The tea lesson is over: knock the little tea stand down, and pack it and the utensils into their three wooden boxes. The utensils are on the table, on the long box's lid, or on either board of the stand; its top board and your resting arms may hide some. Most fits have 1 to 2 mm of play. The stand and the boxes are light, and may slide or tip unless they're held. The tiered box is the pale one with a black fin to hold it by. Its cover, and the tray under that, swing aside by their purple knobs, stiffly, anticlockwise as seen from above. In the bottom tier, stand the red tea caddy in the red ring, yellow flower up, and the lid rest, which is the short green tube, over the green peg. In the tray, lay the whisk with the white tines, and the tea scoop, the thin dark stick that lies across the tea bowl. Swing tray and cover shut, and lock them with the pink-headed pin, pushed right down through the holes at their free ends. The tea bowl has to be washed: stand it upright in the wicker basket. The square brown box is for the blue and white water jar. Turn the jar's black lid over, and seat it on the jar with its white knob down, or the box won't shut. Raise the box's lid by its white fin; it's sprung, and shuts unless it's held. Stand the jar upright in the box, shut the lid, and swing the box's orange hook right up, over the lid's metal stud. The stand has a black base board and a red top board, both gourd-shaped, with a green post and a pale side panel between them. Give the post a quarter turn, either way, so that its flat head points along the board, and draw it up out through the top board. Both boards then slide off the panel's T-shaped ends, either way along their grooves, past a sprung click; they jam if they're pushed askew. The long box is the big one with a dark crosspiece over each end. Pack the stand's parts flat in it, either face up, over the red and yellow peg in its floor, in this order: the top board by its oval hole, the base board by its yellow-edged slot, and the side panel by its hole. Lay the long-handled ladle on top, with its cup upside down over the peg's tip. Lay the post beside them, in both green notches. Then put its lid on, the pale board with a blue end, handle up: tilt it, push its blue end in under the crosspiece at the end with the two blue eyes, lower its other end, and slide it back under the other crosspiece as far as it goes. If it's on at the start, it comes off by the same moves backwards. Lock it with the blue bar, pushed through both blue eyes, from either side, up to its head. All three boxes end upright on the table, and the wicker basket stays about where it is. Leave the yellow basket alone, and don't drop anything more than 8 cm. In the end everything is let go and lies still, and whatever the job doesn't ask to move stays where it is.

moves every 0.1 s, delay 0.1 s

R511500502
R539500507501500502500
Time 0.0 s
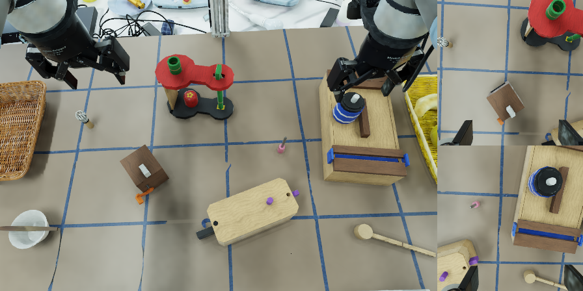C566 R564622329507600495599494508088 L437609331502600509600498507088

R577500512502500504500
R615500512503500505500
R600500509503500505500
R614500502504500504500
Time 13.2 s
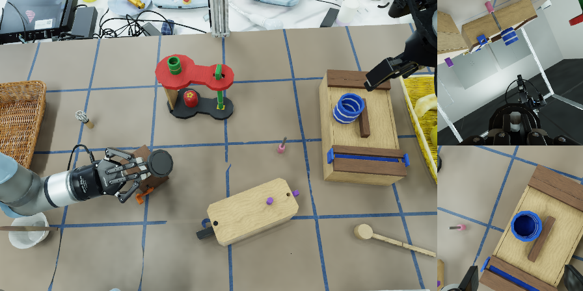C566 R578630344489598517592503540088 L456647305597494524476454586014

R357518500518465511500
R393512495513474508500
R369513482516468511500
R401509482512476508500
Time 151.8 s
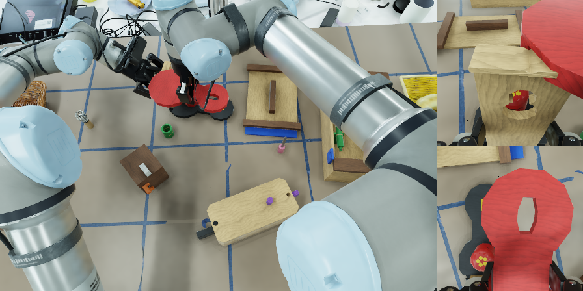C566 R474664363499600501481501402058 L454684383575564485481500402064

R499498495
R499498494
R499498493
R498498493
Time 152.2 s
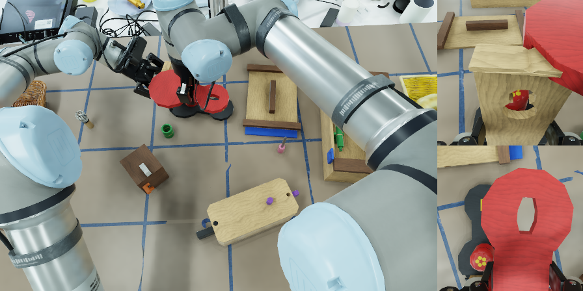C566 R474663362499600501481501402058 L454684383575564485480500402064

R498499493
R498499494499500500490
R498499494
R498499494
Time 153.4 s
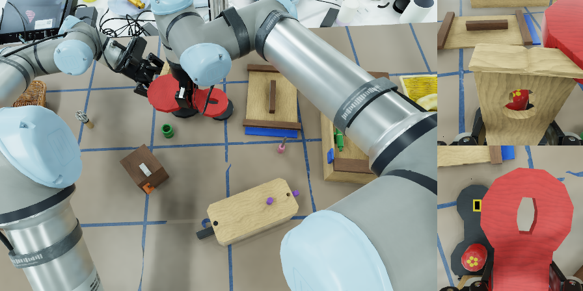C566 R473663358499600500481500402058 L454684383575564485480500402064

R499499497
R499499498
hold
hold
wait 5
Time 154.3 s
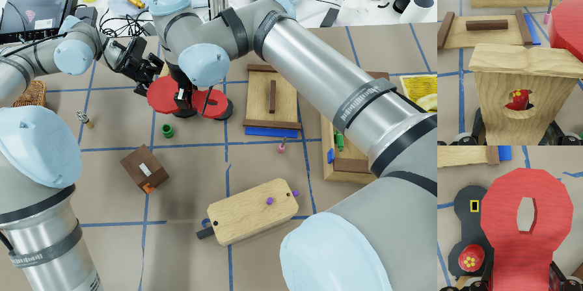C566 R473663357500600500481500402058 L454684383575564485480500402064

R500489501
R500479501
R516465500500491500490
R531452499500483500490
R547443497500475500490
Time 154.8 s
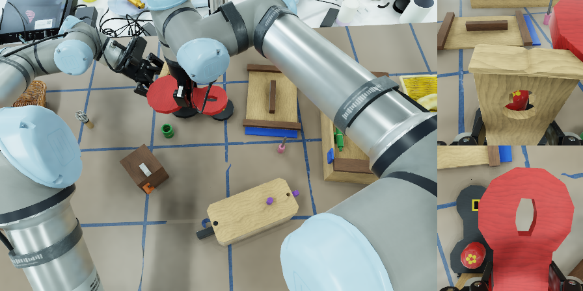C566 R474659358500600500482500402058 L454684383575564485480500402064

R557437496500470500490 L498501501
R500500500500500500490 L497501501
L497501501
L498501501
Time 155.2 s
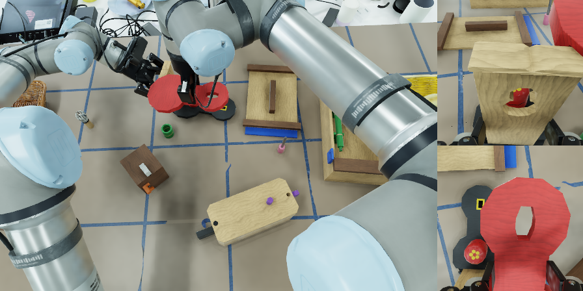C566 R475656358500600500486500401057 L454684383575564485480500402064

L498501501
R501500499 L498501501
R501501499500500502490 L498501501
L498501501
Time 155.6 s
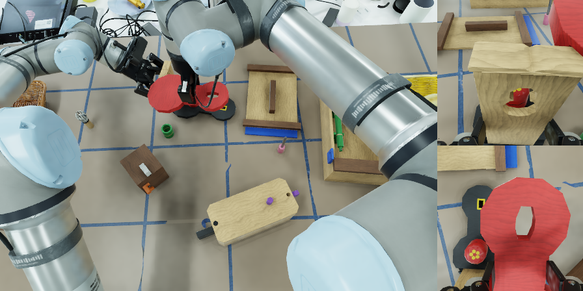C566 R475656358500600500487500401057 L454684383575564485480500402064

R501502499 L498501501
R501503499500500503490 L498501501
R501503499 L498501501
R501503499501500503490 L499500501
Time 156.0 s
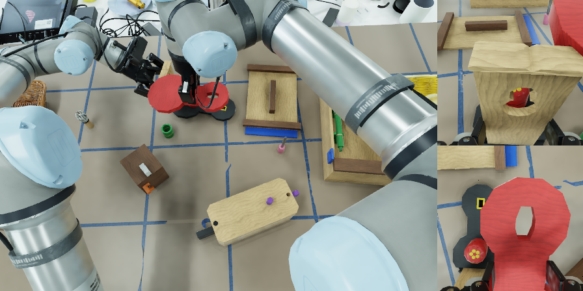C566 R475656358498600500486500401057 L454684383575564485480500402064

R501504499501500503490
R501503499501500503490
R501503500500499503490
R501504500500499503490
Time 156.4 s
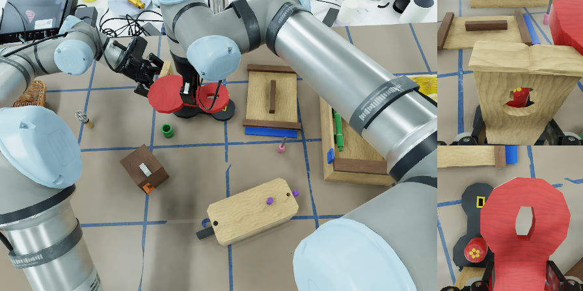C566 R475657358496600501486500401057 L454684383575564485480500402064

R501503500500499503490
R501503500
R501502500
R501502500
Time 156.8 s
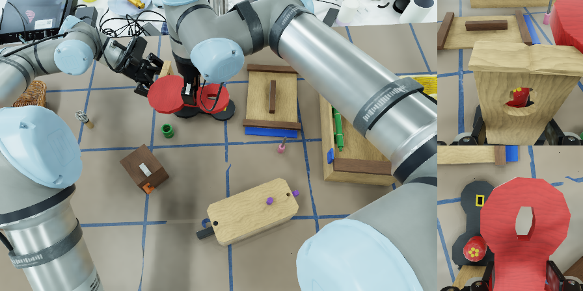C566 R475658358494600501487500401057 L454684383575564485480500402064

hold
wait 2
R501501499
R501501498
R500501497
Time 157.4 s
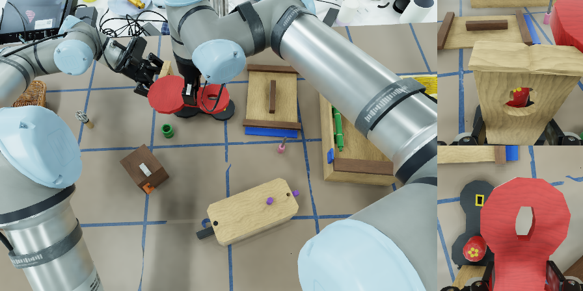C566 R476658358493600501487500401057 L454684383575564485480500402064

R500501496
R499500496
R499500496
R499500496
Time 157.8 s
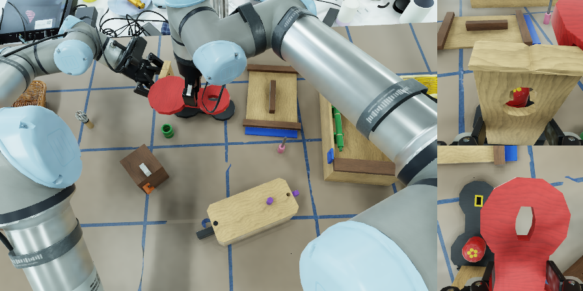C566 R476658357493600501487500401057 L454684383575564485480500402064

R498500496
R498500496
R498500495
R498500495
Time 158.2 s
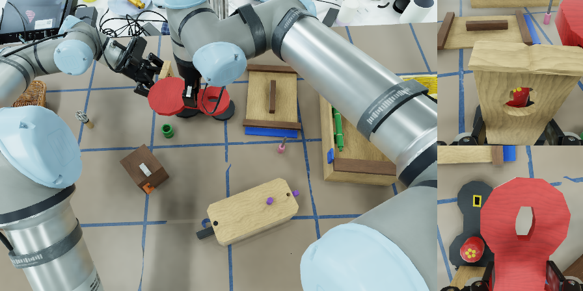C566 R476658356493600501487500401057 L454684383575564485481500402064

R498500496
R498500496
R498500496
R499500496
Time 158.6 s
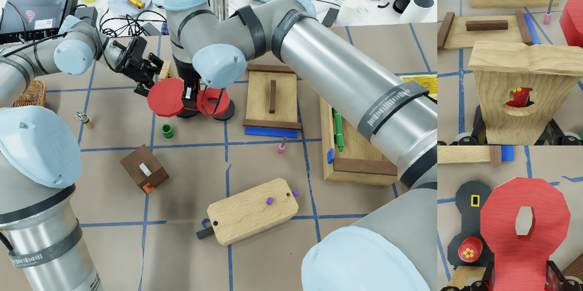C566 R475658355493600501487500401057 L454684383575564485481500402064

R499500496
R499500495
R498500496
R498500497
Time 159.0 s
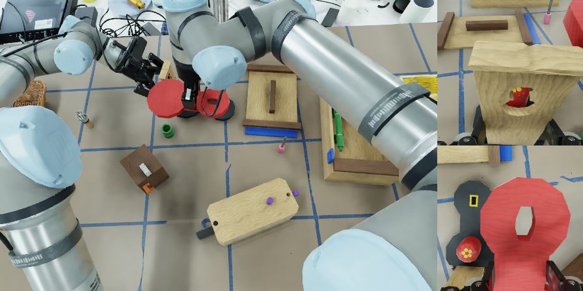C566 R475658354493600501487500401057 L454684383575564485481500402064

R499500498
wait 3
R498494495
R497487491
R497482488
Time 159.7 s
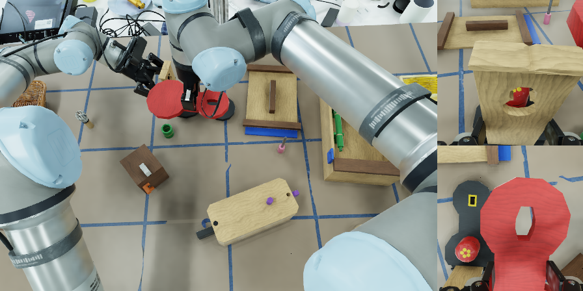C566 R475658354493600501487500401057 L454684383575564485481500402064

R497478485
R498482488
R498487492
R499493495
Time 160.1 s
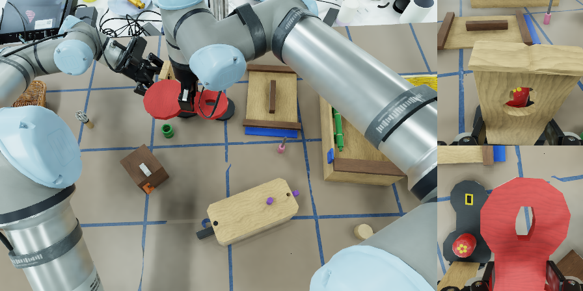C566 R474653351493600501487500401057 L454684383575564485481500402064

R499496498
R499498499
hold
R501499501
R504500502500499500490
R509500505500497499490
R516502508500494499490
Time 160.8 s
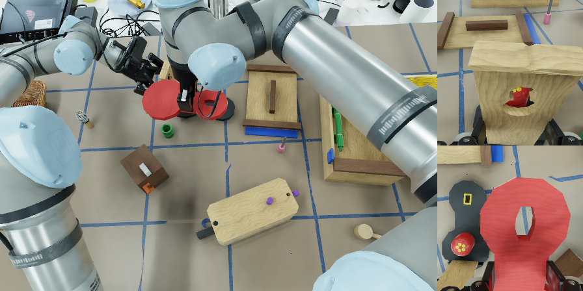C566 R474652350493600501487500401057 L454684383575564485480500402064

R524503511500491499490
R532505514500488498490
R539506516501486498490
R545507518501483498490
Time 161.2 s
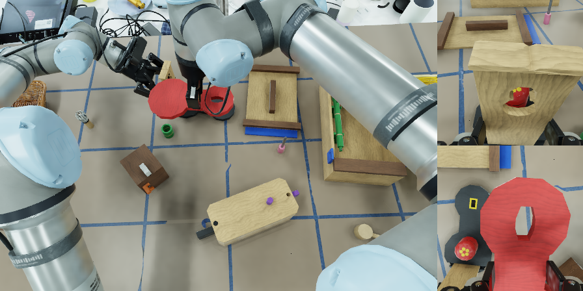C566 R479653352494600500494500400057 L454684383575564485480500402064

R551508520500481498490
R557508521500479497490
R563509521500477497490
R568510521499475497490
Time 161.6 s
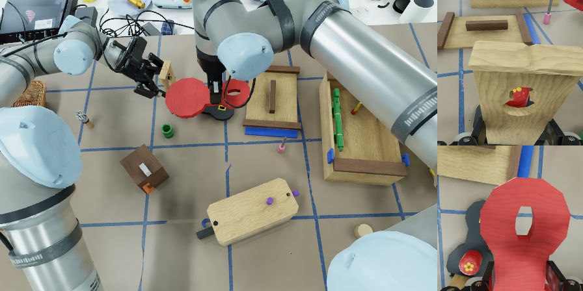C566 R491655357496600500509500400057 L454684383575564485480500402064

R573510520499473497490
R576511519499471498490
R580511517498470498490
R582512515498469498490
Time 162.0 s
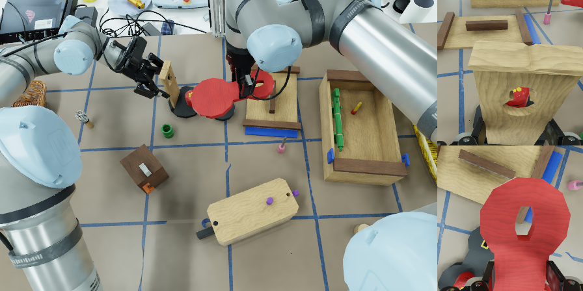C566 R508657362498600499531499405057 L454684383575564485480500402064

R584512513498469498490
R586512510497468498490
R587512507497468498490
R587512504497467499490
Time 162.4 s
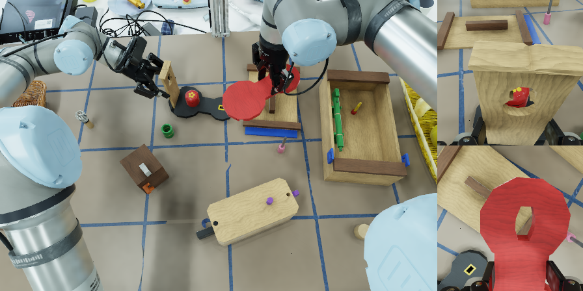C566 R528660365500600497555497416057 L454684383575564485480500402064

R587512501496467499490
R586512498496467500490
R584512496496468500490
R582511493495468501490
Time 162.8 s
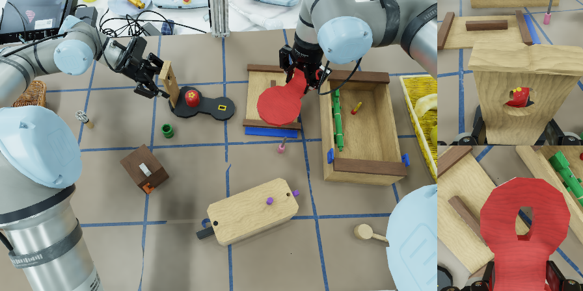C566 R548663366502600494575494435057 L454684383575564485480500402064

R579511491495469501490
R576510489495470501490
R573510487495471502490
R569510485496472502490
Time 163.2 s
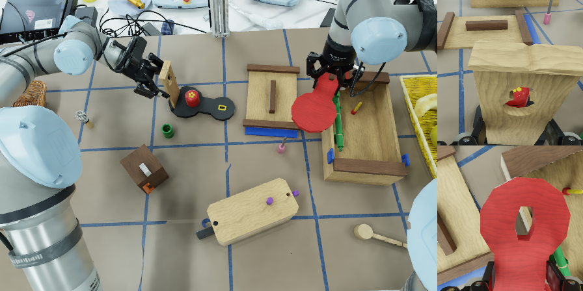C566 R568665364503600491590493457057 L454684383575564485480500402064

R564509484496474502490
R560508484496475502490
R554508484496477502490
R549507485496479503490
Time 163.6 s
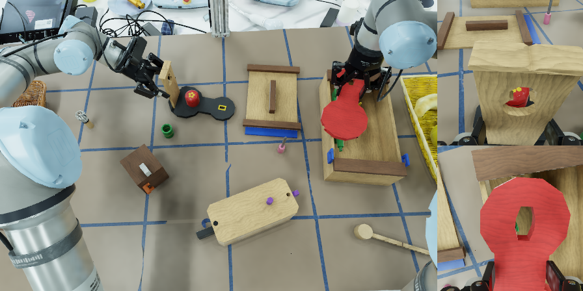C566 R583668361504599488597493478057 L454684383575564485480500402064

R543506486497482503490
R537505487497484502490
R531504488498487502490
R525504490498490501490
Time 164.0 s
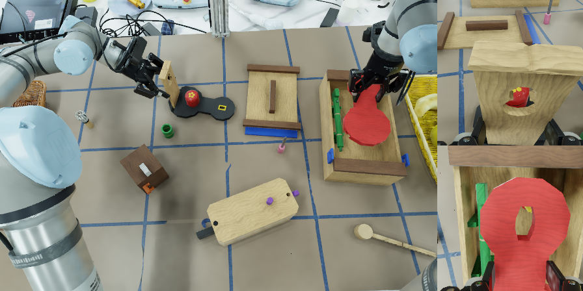C566 R594669358504599486600495494057 L454684383575564485480500402064

R518503493499493501490
R512502496499495501490
R507501498
R504500499
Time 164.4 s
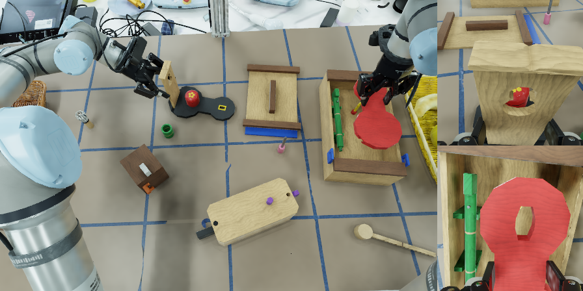C566 R599670356504599485600496501057 L454684383575564485480500402064

R502500499
hold
hold
hold
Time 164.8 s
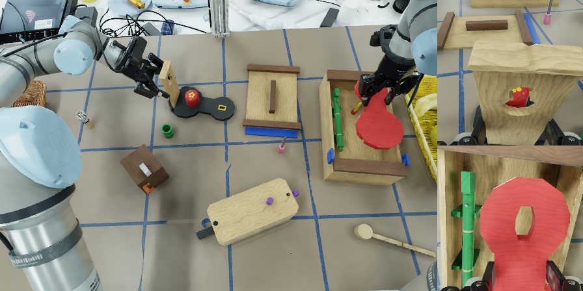C566 R599670355504599485600497502057 L454684383575564485480500402064

hold
R500504500
R500508500
R500512500
R500516501
R500518501
R500518501
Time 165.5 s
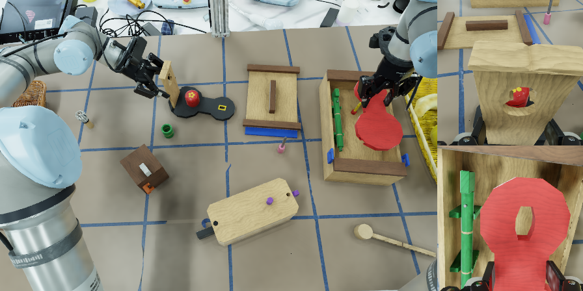C566 R599672355504599485600497502057 L454684383575564485480500402064

R500518500
R500518500
R500518500
R500518500
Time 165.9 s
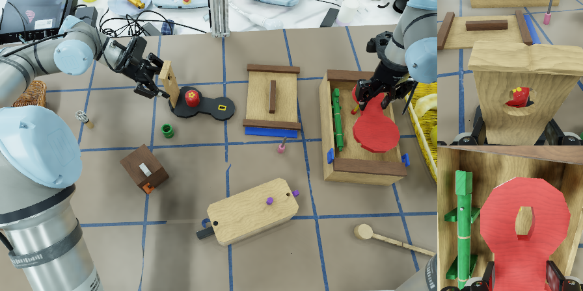C566 R599676355504599485600497502057 L454684383575564485480500402064

R500519500
R500519500
R500519500
R500517500
